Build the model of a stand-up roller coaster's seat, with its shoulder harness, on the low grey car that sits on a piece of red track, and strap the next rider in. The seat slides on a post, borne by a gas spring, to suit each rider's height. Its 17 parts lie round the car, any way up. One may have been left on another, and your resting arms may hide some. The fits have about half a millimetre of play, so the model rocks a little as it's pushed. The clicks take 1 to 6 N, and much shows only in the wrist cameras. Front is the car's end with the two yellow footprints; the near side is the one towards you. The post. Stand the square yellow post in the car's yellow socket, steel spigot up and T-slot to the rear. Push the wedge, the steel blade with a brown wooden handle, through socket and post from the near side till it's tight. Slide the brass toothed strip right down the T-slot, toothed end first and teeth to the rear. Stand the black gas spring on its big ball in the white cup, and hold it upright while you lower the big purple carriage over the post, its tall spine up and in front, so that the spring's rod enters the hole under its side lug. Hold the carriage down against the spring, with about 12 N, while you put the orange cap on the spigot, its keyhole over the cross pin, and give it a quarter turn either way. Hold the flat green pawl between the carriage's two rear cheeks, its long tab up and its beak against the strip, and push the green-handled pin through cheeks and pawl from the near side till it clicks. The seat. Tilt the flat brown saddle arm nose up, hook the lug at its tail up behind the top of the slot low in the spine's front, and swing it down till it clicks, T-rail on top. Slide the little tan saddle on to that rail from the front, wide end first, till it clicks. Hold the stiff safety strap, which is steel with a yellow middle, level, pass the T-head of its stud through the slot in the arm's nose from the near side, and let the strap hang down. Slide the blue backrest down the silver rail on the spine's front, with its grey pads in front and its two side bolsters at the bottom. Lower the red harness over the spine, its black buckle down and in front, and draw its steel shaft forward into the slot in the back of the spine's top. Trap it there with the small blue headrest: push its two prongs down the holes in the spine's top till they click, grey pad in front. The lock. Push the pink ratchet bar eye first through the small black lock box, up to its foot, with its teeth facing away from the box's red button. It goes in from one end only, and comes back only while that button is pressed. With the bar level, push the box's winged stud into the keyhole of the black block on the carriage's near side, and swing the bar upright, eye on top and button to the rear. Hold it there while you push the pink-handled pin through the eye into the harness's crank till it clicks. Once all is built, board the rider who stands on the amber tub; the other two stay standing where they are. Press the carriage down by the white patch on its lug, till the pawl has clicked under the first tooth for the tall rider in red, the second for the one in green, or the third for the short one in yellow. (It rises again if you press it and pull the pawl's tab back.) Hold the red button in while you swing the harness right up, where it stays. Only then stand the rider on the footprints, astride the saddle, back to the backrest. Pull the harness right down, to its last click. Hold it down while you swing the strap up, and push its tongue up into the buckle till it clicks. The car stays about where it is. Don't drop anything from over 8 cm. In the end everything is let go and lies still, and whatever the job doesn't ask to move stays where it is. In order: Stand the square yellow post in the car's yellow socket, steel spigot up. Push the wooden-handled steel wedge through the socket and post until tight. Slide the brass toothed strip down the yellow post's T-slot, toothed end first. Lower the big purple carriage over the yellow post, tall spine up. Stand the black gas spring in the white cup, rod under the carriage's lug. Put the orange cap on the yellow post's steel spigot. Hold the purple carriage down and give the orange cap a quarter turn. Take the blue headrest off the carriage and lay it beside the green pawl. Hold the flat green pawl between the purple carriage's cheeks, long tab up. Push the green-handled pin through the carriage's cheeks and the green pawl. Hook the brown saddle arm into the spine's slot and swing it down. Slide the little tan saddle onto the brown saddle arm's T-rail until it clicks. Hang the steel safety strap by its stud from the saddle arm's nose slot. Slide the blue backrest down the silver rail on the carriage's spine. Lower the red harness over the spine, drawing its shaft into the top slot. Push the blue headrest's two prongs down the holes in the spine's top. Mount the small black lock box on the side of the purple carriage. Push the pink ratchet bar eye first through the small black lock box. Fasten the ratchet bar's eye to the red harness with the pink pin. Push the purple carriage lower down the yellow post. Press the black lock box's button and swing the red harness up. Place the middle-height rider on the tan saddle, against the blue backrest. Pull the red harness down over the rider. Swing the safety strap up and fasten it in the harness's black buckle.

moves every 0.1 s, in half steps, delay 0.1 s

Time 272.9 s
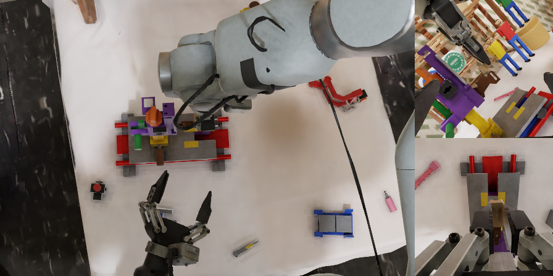C576 R501802333498600501507502400014e554653323 L495797307534496594573564477100e406740212

R502510496501502506490
R500506500
R502506498
R498504500
R498504500
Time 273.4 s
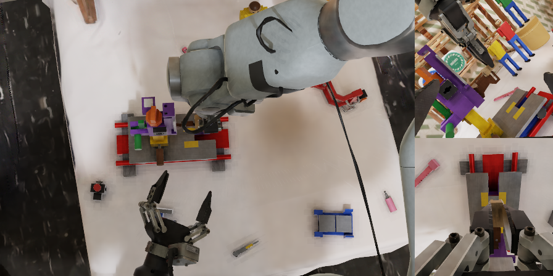C576 R501804332495600502506502400014e556654324 L495797307534496594573564477100e406740212

hold
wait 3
R498498500
R496498498
R496498498
R496498500
